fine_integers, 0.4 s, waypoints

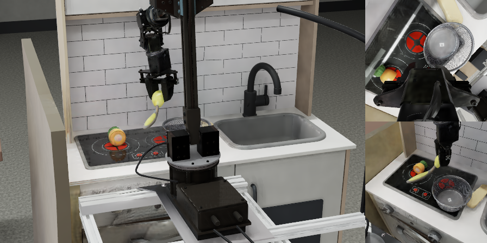R 285 -25 118, -7 -13 -99, -78 -61 13, 29. Camera -1036 367 577, 89 -30 -36, -32 -95 0
28531,-2524,11770,26957,-13074,-152,2943

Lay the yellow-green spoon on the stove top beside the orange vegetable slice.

26798,1250,9159,23164,-18259,-3465,0
